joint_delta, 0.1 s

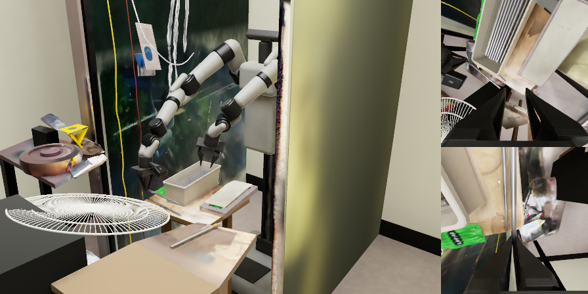R joints -57 10 -62 -42 -11 20 -59, 580 -139 64, 8 5 -100, 100 -2 8, 7. L joints -93 26 -109 -68 13 -29 -41, 461 83 191, 1 -26 -97, -59 78 -21, 35. Camera 1645 1198 853, -71 -62 -34, -66 75 0

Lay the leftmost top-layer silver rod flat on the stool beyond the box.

R528462548561443464515493 L501485489513441464499501
